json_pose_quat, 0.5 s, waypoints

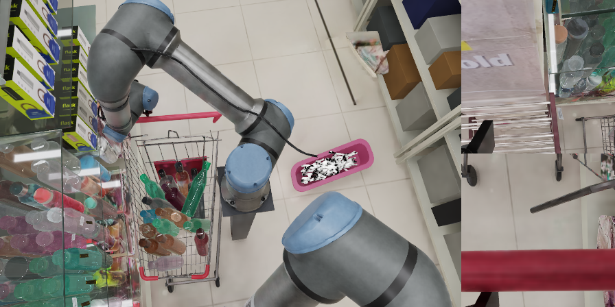R 391 -686 -243, -1 -1 -100, 100 -4 -1, 87. L 371 303 436, 48 0 -88, -3 -100 -2, 88. Camera 78 -1 1015, -5 -35 -94, -99 13 0
{"right": {"position": [0.391, -0.686, -0.243], "rotation": [0.000, -0.721, -0.693, 0.007], "gripper": 0.087}, "left": {"position": [0.371, 0.303, 0.436], "rotation": [0.004, -0.968, 0.017, -0.249], "gripper": 0.088}}

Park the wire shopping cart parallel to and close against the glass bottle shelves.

{"right": {"position": [0.407, -0.666, -0.241], "rotation": [0.003, -0.711, -0.703, 0.000], "gripper": 0.088}}
